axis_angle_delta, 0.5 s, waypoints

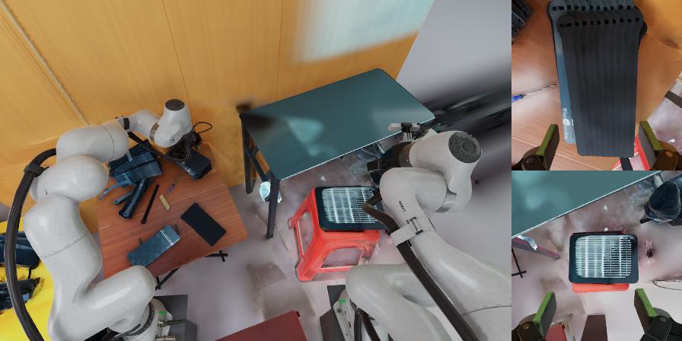R 347 -446 389, 47 2 -88, -1 -100 -2, 91. L 664 259 96, 8 4 -100, 77 -64 3, 91. Camera -152 -7 1140, 57 -3 -82, -6 -100 -1

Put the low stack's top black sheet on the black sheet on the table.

left position: 0.6 -1.0 -3.7; rotation: -0.64 0.74 -0.21 2.6
